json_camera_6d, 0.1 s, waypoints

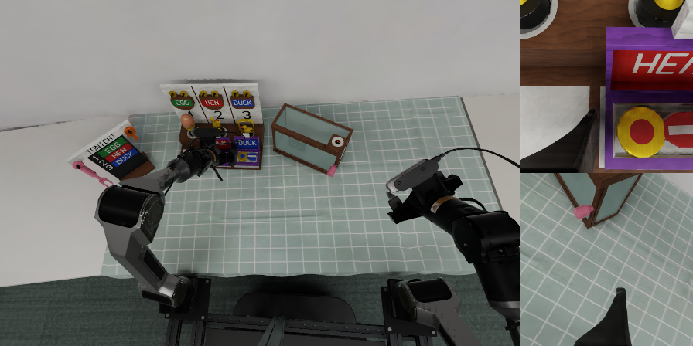R 322 34 611, -1 -24 97, 82 -56 -13, 66. L -138 -59 935, 13 -12 98, 99 3 -13, 91. Camera 850, -9 -40 -91
{"right": {"position": [0.322, 0.034, 0.611], "rotation": [-0.573, -0.795, -0.201, 0.820, -0.558, -0.130], "gripper": 0.066}, "left": {"position": [-0.138, -0.059, 0.935], "rotation": [0.014, -0.992, -0.124, 0.992, 0.030, -0.125], "gripper": 0.091}}

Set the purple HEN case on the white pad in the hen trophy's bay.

{"right": {"position": [0.322, 0.034, 0.612], "rotation": [-0.571, -0.796, -0.199, 0.821, -0.557, -0.130], "gripper": 0.066}, "left": {"position": [-0.139, -0.054, 0.939], "rotation": [0.012, -0.994, -0.109, 0.993, 0.024, -0.114], "gripper": 0.092}}
